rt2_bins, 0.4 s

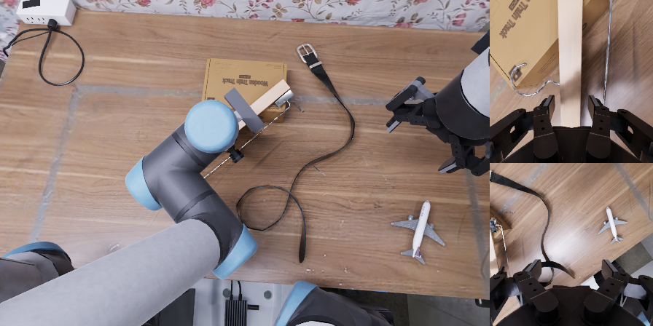R 329 -258 312, -1 0 -100, -68 -73 1, 85. L 439 59 67, 33 4 -94, -71 -65 -28, 47. Camera 153 -4 748, 31 1 -95, 2 -100 0

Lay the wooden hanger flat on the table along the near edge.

0 128 128 128 128 128 128 0 128 128 128 128 128 128 115
